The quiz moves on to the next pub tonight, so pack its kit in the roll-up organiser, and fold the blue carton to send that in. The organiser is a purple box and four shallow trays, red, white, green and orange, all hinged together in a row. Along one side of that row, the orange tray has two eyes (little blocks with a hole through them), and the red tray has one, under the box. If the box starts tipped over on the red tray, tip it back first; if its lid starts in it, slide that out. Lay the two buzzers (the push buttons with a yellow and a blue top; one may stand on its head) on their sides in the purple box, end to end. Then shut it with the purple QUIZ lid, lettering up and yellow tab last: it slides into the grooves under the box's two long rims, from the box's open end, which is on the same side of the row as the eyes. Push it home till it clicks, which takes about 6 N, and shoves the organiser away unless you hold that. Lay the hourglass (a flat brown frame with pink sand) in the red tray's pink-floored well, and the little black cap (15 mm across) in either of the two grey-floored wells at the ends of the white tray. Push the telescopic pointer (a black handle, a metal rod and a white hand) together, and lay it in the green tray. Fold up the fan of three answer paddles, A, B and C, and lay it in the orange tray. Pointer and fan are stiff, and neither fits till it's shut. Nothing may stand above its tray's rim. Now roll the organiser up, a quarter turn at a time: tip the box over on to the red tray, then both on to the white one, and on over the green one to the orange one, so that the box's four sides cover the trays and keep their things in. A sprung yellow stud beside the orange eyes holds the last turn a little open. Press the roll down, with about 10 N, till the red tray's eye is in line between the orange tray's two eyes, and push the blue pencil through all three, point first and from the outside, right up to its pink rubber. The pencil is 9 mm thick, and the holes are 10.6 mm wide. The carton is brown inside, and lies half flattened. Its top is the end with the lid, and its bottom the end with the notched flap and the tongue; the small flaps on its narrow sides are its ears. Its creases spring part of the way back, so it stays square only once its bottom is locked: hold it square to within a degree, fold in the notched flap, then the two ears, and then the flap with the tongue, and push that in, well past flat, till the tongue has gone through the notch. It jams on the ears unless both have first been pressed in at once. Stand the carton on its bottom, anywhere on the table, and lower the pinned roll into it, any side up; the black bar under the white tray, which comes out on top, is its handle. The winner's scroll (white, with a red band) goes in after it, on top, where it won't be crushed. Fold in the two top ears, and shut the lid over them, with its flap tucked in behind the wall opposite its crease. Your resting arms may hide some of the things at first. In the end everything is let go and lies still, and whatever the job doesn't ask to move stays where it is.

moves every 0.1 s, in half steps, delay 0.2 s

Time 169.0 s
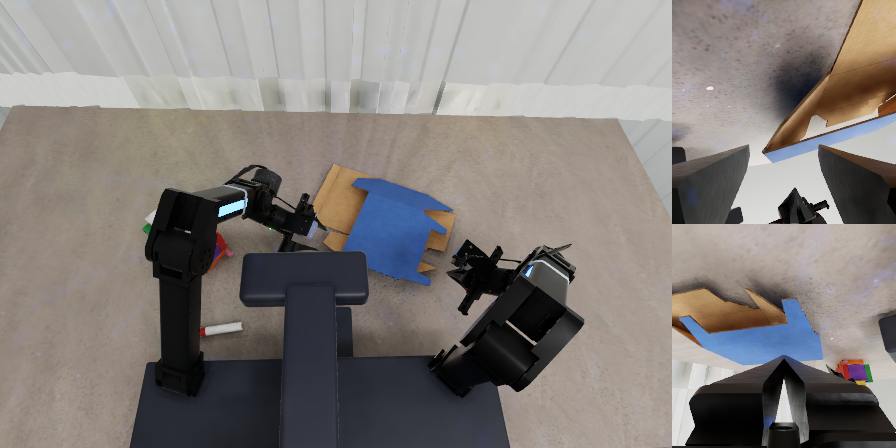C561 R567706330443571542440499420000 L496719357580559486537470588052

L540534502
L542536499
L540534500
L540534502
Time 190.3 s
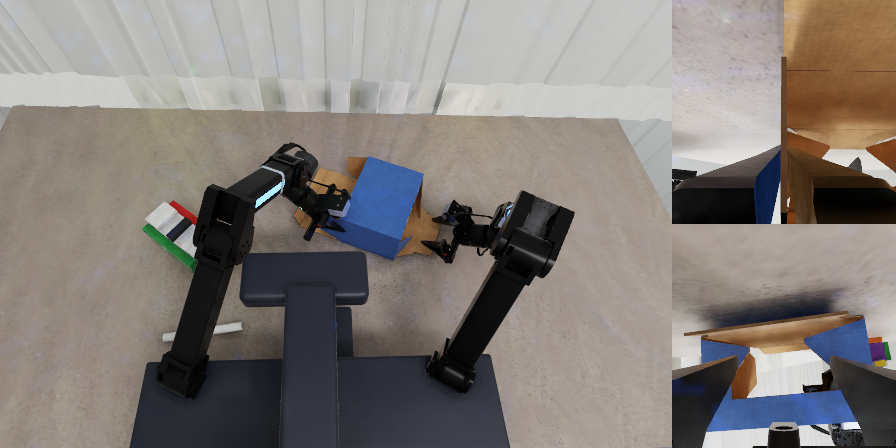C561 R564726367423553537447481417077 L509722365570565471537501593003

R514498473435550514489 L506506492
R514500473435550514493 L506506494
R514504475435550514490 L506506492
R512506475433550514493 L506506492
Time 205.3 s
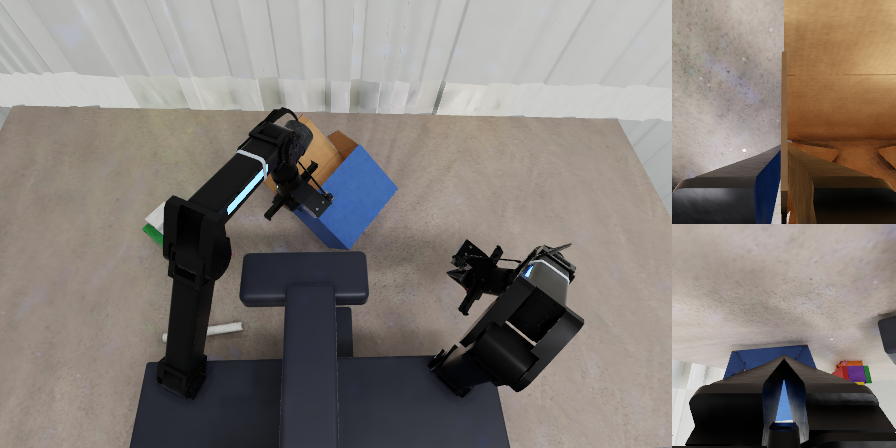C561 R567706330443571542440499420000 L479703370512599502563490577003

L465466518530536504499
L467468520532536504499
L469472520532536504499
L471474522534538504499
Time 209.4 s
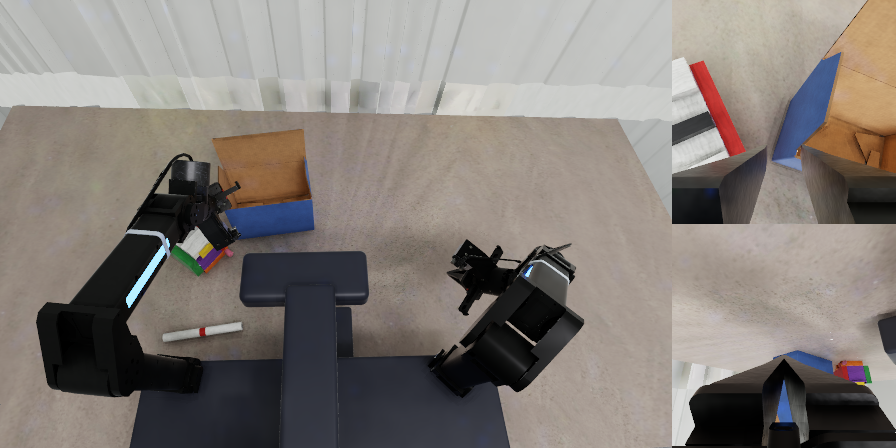C561 R567706330443571542440499420000 L431689365490581557585477548025

L469522488489440451506
L469522488489440451506
L471522488489440451505
L471522490489438451500
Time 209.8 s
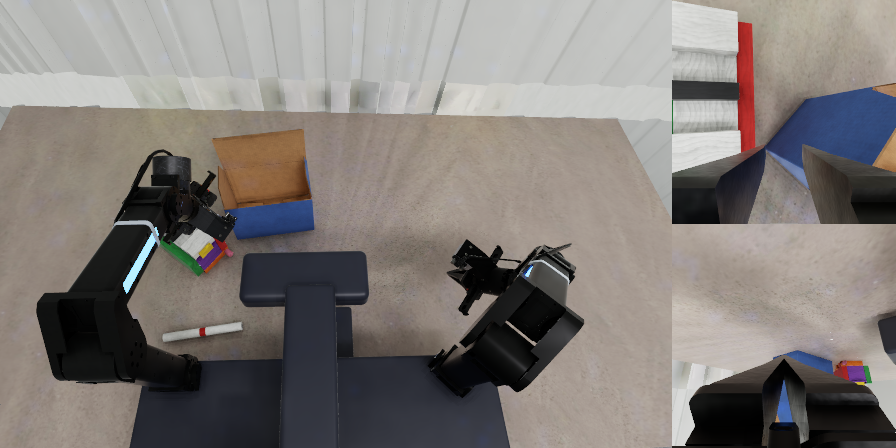C561 R567706330443571542440499420000 L425693363494587549552461576029

L471522490487438449500
L471520490487440449500
L473520488489440449500
L475520488489440449500
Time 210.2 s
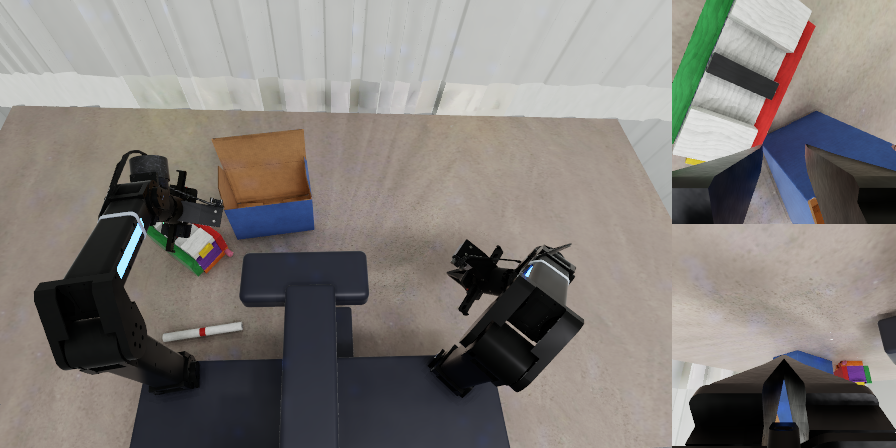C561 R567706330443571542440499420000 L417698361505591541502459591032

L473520490489440449505
L472520492487440449505
L472518492489440451500
L474518492489440451500
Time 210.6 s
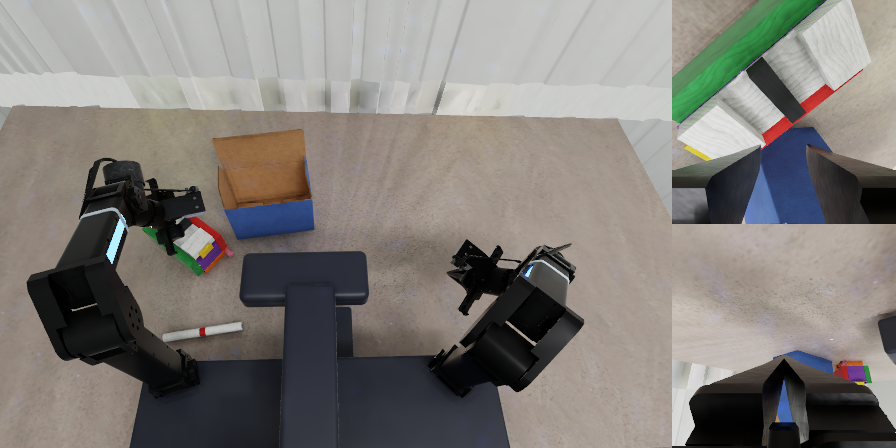C561 R567706330443571542440499420000 L412701359516591539463469587035

L474518492489440449500
L472520492489440449500
L484512497494460466500
L496504500497482484500
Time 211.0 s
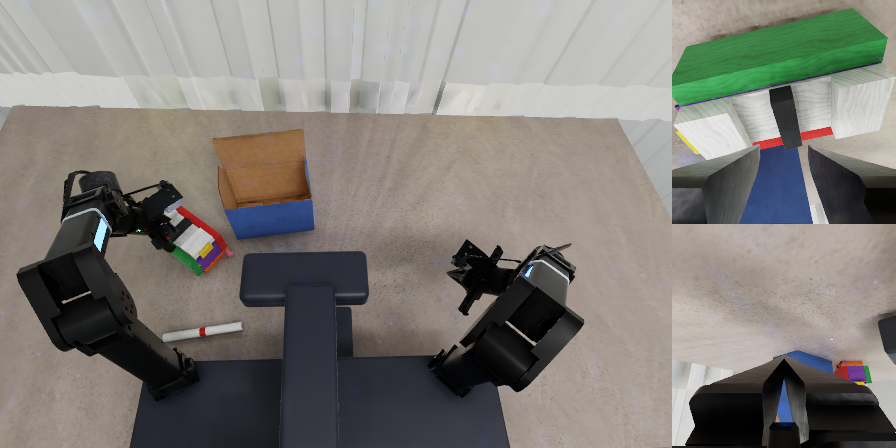C561 R567706330443571542440499420000 L406705357528587541424494564037

L504498502500496494500
hold
hold
hold
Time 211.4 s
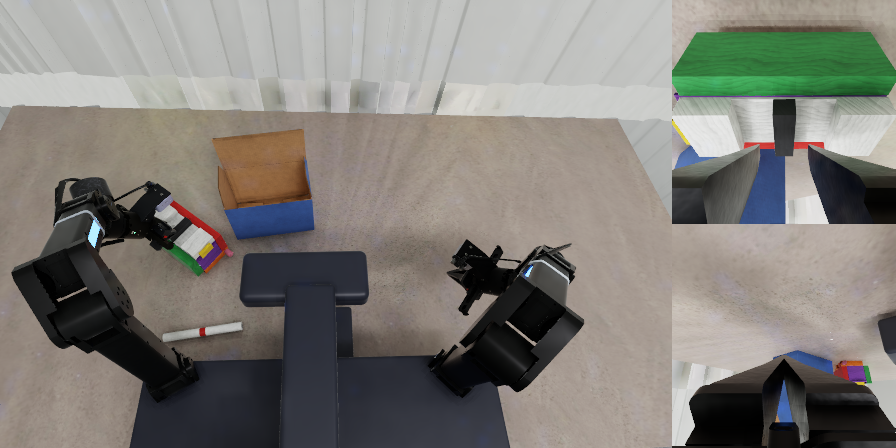C561 R567706330443571542440499420000 L405706357530585542419500559037

hold
hold
hold
hold
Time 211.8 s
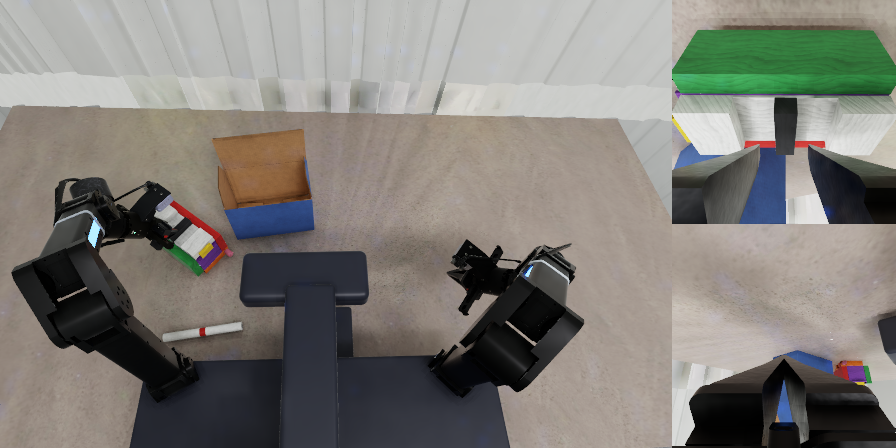C561 R567706330443571542440499420000 L405706357531585542419500558037

L505516510
L513532519
L517542521
L513540521
L503524514502498502464
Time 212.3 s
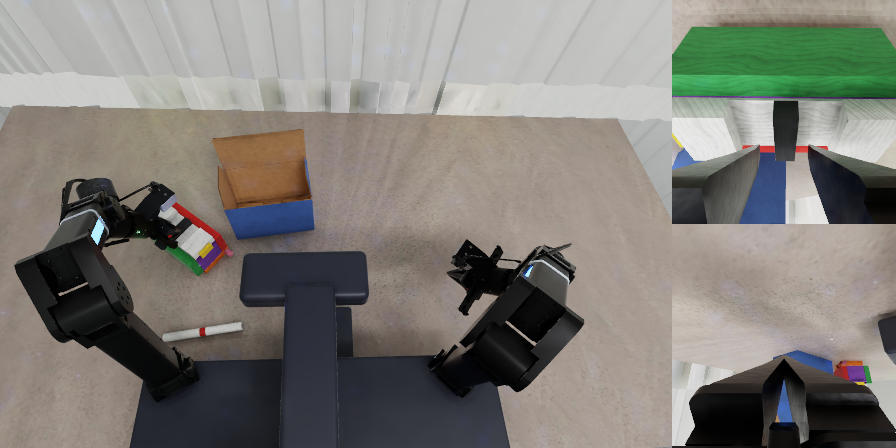C561 R567706330443571542440499420000 L407709359532585542419501559037

L500510506500498504464
L496502500500500504478
L500502498498500502483
L500504498498500502483
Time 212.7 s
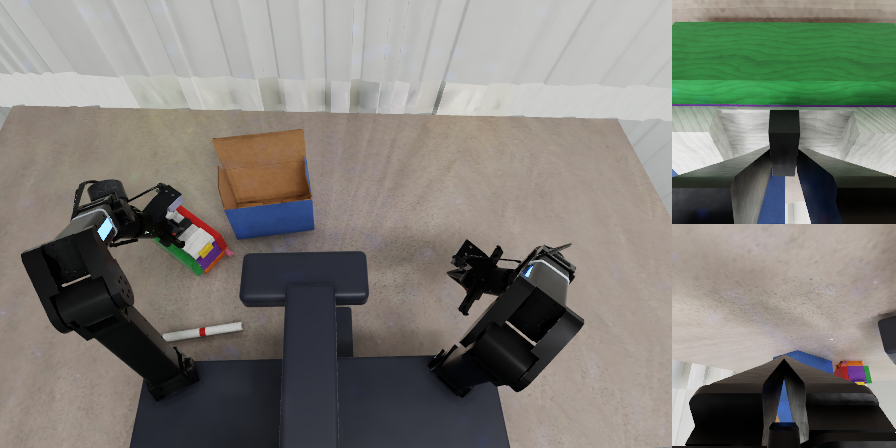C561 R567706330443571542440499420000 L408713361532584543419501558018

L500502498498500502483
L498480498
L498458498
L506430492500496502490
L514406495506494500490
L533394488510484503490
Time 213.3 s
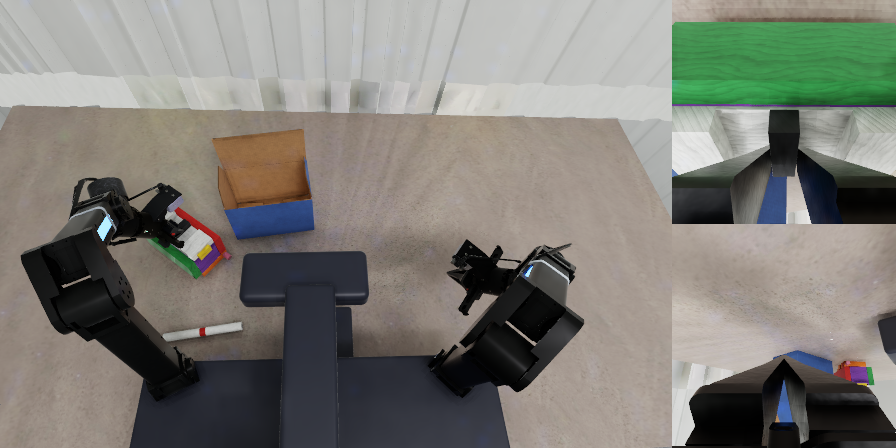C561 R567706330443571542440499420000 L408710358529588538418503557018

L544398473508476504490
L552404463502470504490
L552410463500466504490
L553408477504466506490
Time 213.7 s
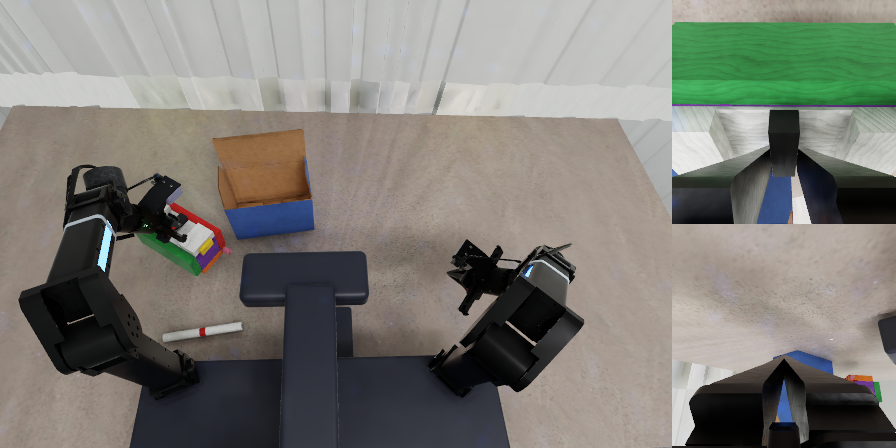C561 R567706330443571542440499420000 L415693352520589541411498546018

L555400489508466506490
L556396505512466505490
L557396513514466505490
L559400526516468503490
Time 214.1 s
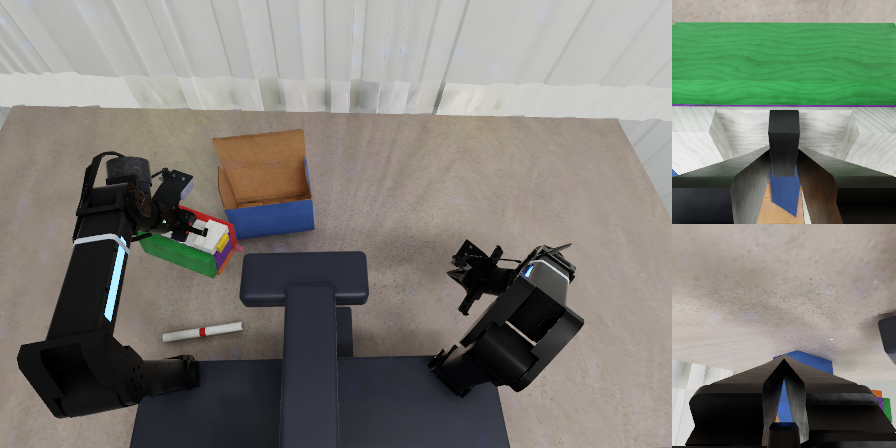C561 R567706330443571542440499420000 L425681347509591540405495532018

L560404534518470501490
L559412548522472497490
L561416556524472495490
L556430563529474492490
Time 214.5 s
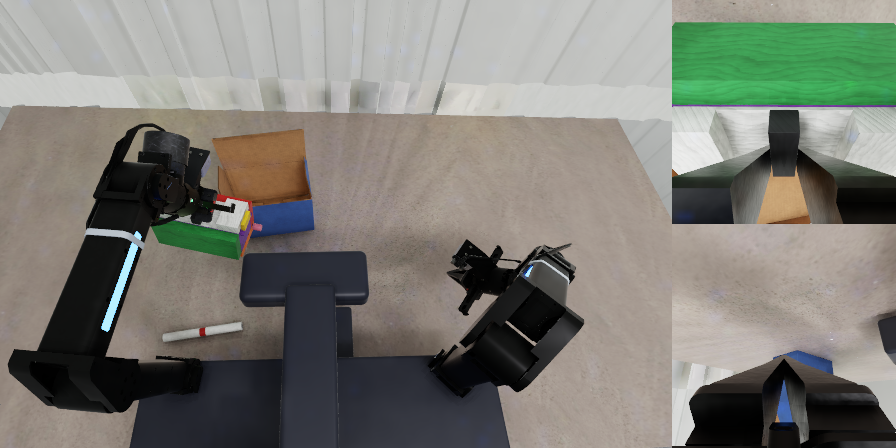C561 R567706330443571542440499420000 L439665350500590544401493515018

L552444565531478490490
L538454560529482492490
L532456568528482494490
L526458574526480496490
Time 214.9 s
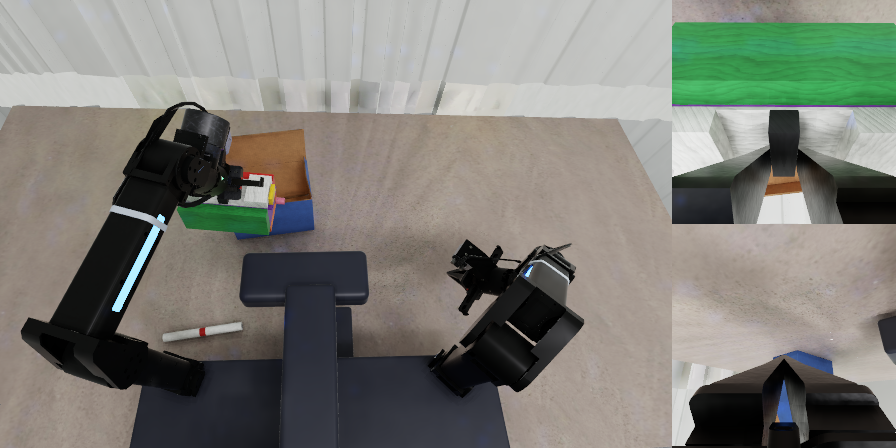C561 R567706330443571542440499420000 L451660358500587550400497504018

L514462563524484495490
L507466556522484497490
L503466554520484499490
L503468556520484501490
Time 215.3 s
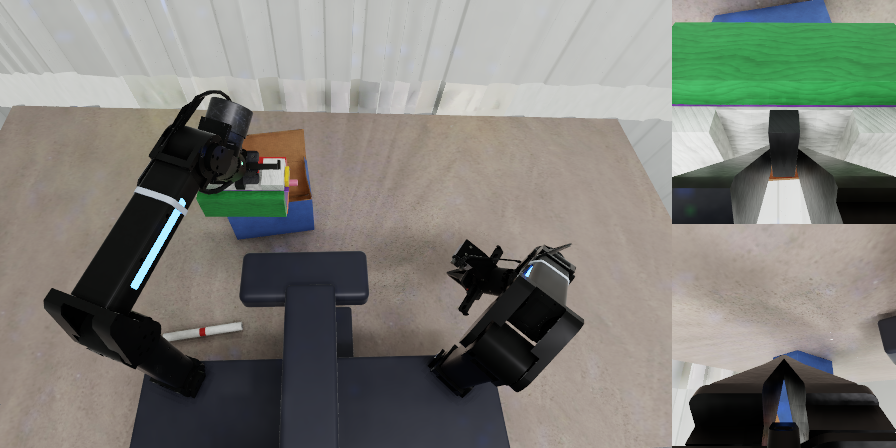C561 R567706330443571542440499420000 L455660365498585553400499497018

L498468542518488501490
L496466538518490501490
L496466538518490501490
L496468540518490501490
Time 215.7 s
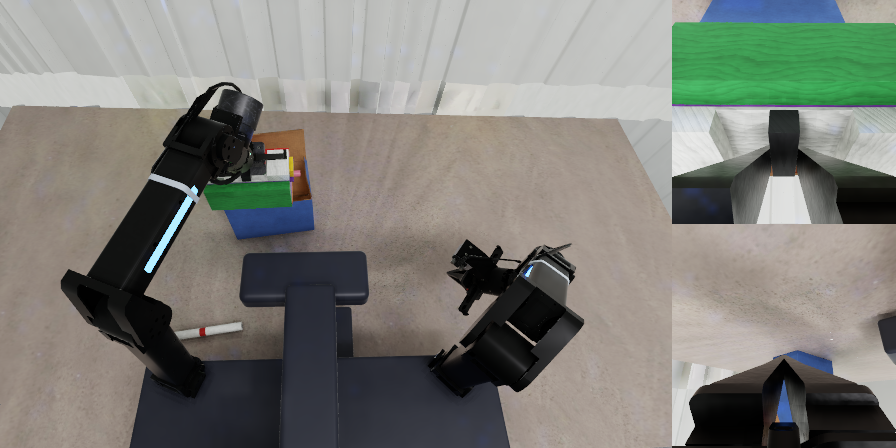C561 R567706330443571542440499420000 L457660370495585553400499492018

L496468538518490501490
L498468536518490501490
L498470536518490501490
L498470534518492501490
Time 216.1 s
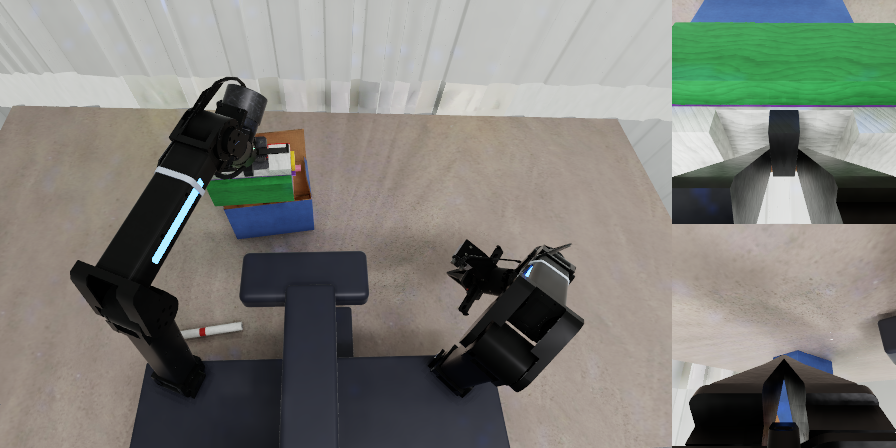C561 R567706330443571542440499420000 L457660374493584553401499488018

L494466528518492501490
L490462525518494501490
L491462521518494503490
L489464521518494503490
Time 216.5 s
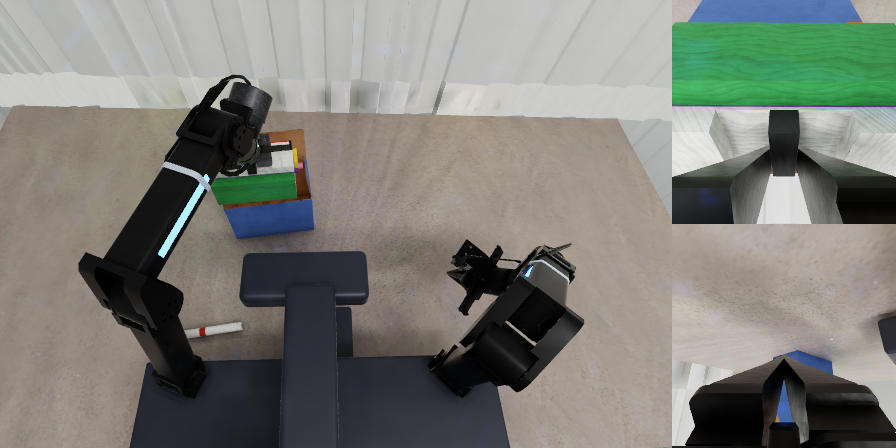C561 R567706330443571542440499420000 L458661375493585553401500487018

L489466521518494503490
L491464521518494503490
L493468520516496501490
L495478512512498501490
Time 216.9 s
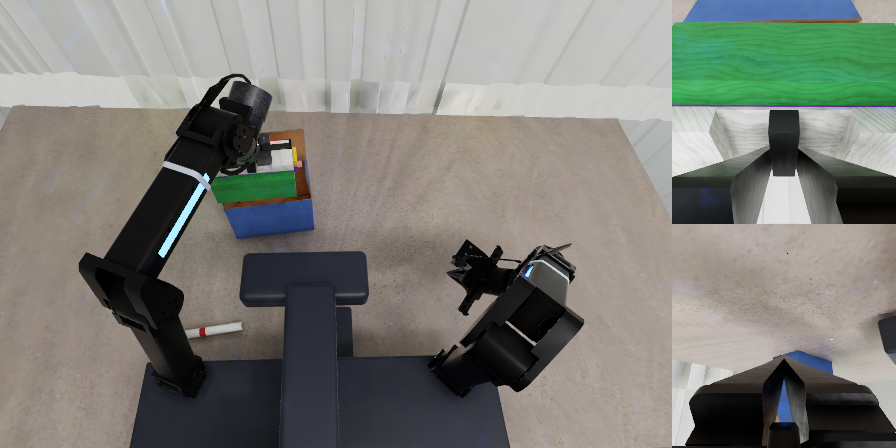C561 R567706330443571542440499420000 L458660376491583555401499486018

L498490504
L498496502
hold
hold
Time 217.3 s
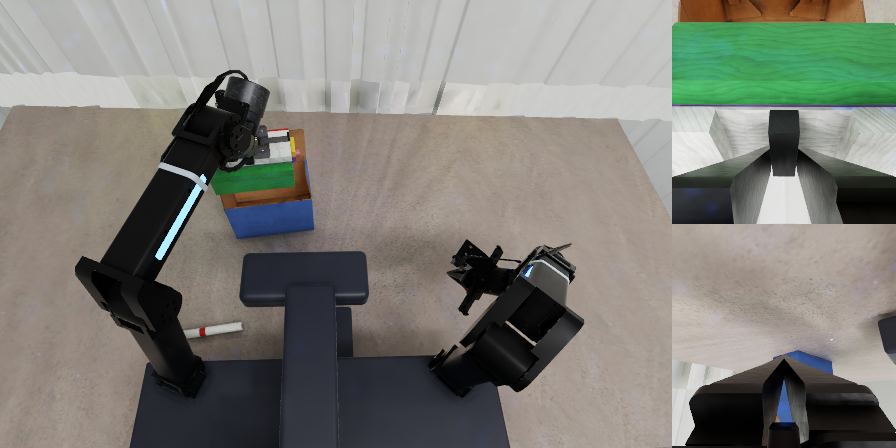C561 R567706330443571542440499420000 L457657378490580559401500485018

hold
L500510504494500498490
L500520506490498495490
L502528504488500495490
L502532502488502495490
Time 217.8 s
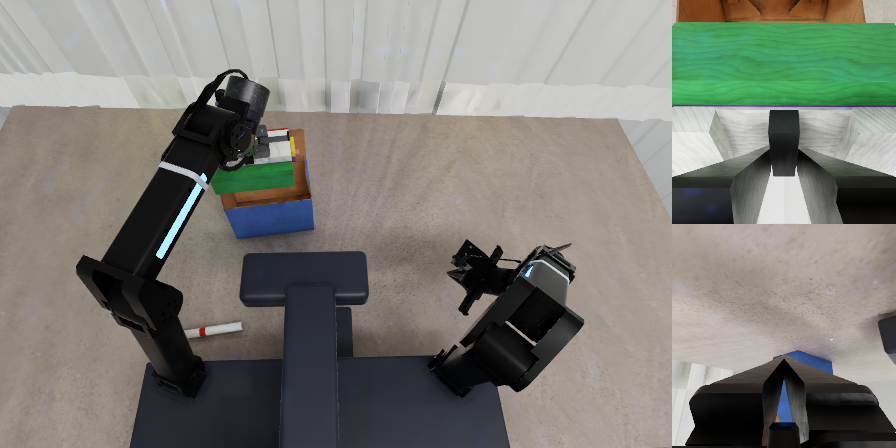C561 R567706330443571542440499420000 L457658379490581558401499484018

L504534504490502495490
L506538508492502496490
L507548518492502494490
L510560527490502491490
